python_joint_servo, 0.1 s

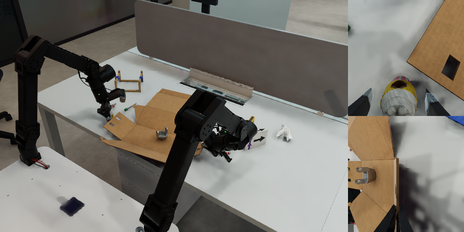R joints -8 119 76 -37 -54 -6, 408 -214 48, 20 79 -59, 14 -61 -78, 5. L joints -6 105 67 -41 7 38, 359 244 36, 16 -16 -97, -70 -71 0, 58. Camera -411 -663 833, 67 48 -57, 58 -81 0
right.servo_j([-0.140, 2.083, 1.322, -0.639, -0.937, -0.098])
right.gripper.move(0.005)
left.servo_j([-0.106, 1.837, 1.172, -0.717, 0.128, 0.660])
left.gripper.move(0.058)

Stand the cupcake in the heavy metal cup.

right.servo_j([-0.140, 2.082, 1.322, -0.638, -0.936, -0.098])
right.gripper.move(0.000)
left.servo_j([-0.106, 1.838, 1.173, -0.721, 0.133, 0.659])
left.gripper.move(0.030)
